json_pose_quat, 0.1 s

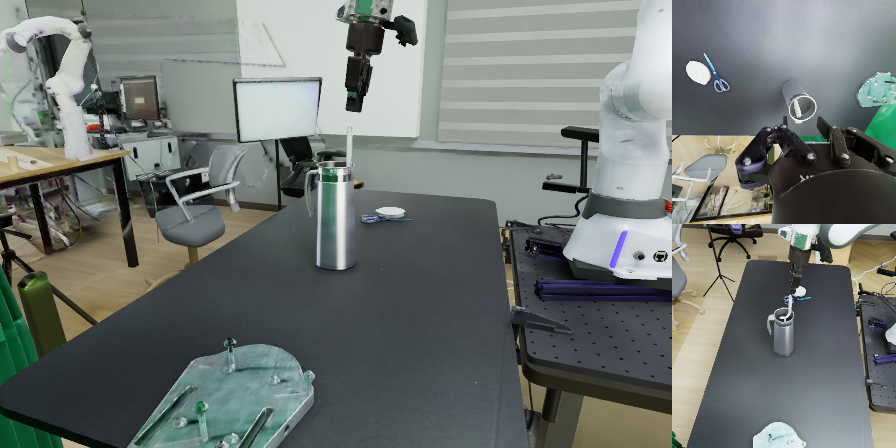R 536 53 350, 12 10 -99, -9 99 9, 58. Camera 260 917 391, 33 -89 -32, -94 -35 0
{"arm": {"position": [0.536, 0.053, 0.350], "rotation": [0.064, -0.044, 0.996, 0.047], "gripper": 0.058}}

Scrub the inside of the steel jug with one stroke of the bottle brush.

{"arm": {"position": [0.542, 0.057, 0.349], "rotation": [0.071, -0.053, 0.995, 0.052]}}
